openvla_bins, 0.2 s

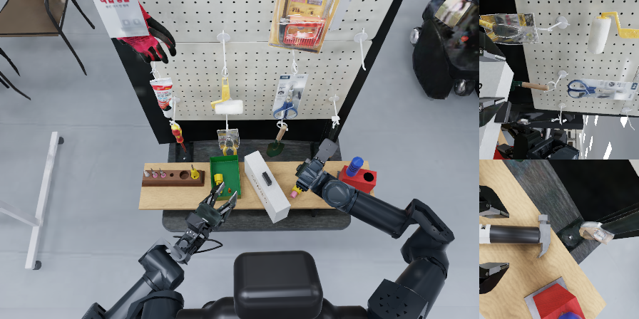R 249 56 1186, 22 5 97, 80 56 -21, 56. L -35 100 1059, 57 -76 32, 82 50 -27, 43. Camera 1322, -2 -44 -90

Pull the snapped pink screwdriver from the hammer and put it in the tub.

126 126 132 120 130 129 133 128 128 128 128 128 128 103
